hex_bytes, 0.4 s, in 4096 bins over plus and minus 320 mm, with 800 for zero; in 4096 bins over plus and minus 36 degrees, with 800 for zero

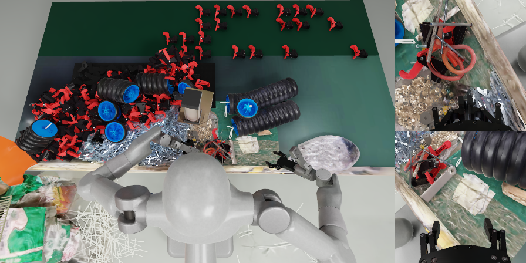R 388 1150 210, -68 56 48, 65 15 74, 71. L -35 1166 262, 59 80 -3, -35 23 -91, 5. Camera 1281, -1 95 30, 100 1 0

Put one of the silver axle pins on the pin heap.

80080080080080080000044781D60C703565989FFF
